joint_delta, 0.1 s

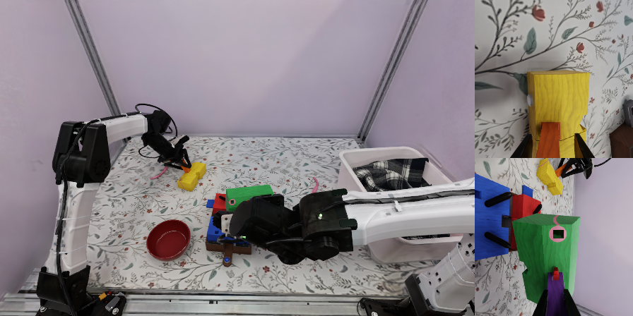R joints 84 95 75 -37 52 -33, 169 -27 214, 83 25 -50, 51 4 86, 15. L joints -10 134 112 -57 30 2, 474 228 64, 9 -52 -85, -30 -83 48, 39. Camera -172 9 649, 77 2 -64, 2 -100 -1

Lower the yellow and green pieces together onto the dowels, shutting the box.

R501501511510510500485 L499502487515501505499
